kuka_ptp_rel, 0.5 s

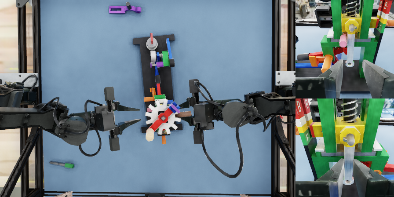R joints 9 98 23 59 4 2, -50 -55 111, -8 96 -26, 100 8 1, 12. L joints -18 98 25 56 -22 -6, -60 56 112, 9 -96 -26, -100 -9 -1, 27. Camera 4 2 697, -2 3 -100, 0 -100 -3

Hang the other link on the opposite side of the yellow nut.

R: PTP_REL {A1 -0.45, A2 0.28, A3 -0.14, A4 0.41, A5 -0.99, A6 -0.24}
R: GRIP(26.6)
L: GRIP(27.5)
